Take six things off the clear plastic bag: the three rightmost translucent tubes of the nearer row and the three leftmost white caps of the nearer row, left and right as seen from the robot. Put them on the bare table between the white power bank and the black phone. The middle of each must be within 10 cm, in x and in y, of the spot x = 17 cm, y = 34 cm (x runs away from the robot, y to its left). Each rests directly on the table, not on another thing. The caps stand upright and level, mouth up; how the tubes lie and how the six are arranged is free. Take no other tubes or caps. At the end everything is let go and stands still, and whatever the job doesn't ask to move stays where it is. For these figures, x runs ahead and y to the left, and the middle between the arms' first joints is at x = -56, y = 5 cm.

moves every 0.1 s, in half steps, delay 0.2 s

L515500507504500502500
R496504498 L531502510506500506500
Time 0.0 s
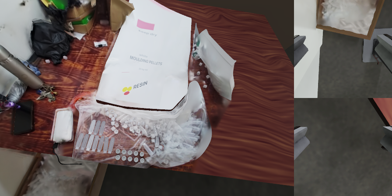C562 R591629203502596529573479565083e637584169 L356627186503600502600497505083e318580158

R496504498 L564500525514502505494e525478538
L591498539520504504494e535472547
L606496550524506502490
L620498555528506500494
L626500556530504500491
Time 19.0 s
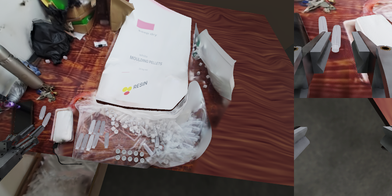C562 R591629203502596529573479565083e637584169 L397647285506555584600500493027e343578175

L623492433e574530506
L621496433500502498500e582532502
L626500431
L623500433
L627500436500504500500
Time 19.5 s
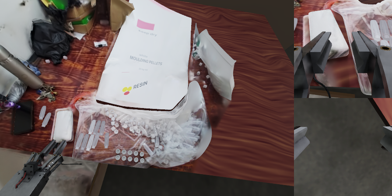C562 R591629203502596529573479565083e637584169 L428643269507554584600499492028e361583178

L627500438
L616508453
L609514466
L575522490
L545526509
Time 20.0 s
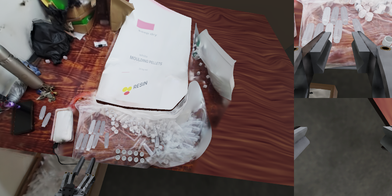C562 R591629203502596529573479565083e637584169 L458646255508554584600500491028e387586175

L519524515
L511518515
L504512506
hold
hold
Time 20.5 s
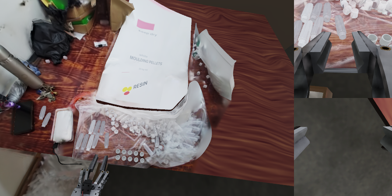C562 R591629203502596529573479565083e637584169 L466651258508554584600500491028e399586170

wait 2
L501506508
L503512518
L506524533
L507532545
L509528537
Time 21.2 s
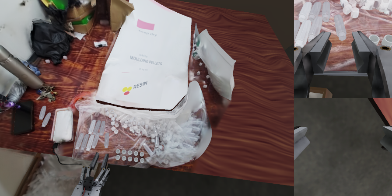C562 R591629203502596529573479565083e637584169 L467654262508554584600500491028e402587167

L506522527500498500500
L507516517
L511510509e536492479
L506504506
L502498506
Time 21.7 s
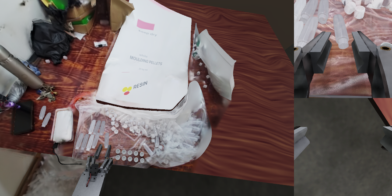C562 R591629203502596529573479565083e637584169 L468660268507555583600499492028e411588160

L500498504500500500482
L500498502500500500482
L500500500500500500489
L500500500
hold
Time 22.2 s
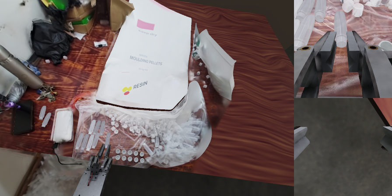C562 R591629203502596529573479565083e637584169 L468660269508554584600499491014e413586160

hold
L498490498500500500505
L496482496
L492466493
L486452493
L488458495e473460540
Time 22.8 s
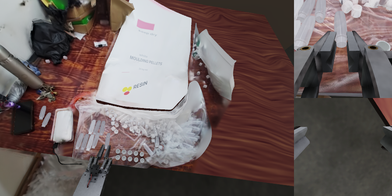C562 R591629203502596529573479565083e637584169 L468657267508555583600499491014e409583165

L490470499e486470525
L494482504
L498494504
hold
hold
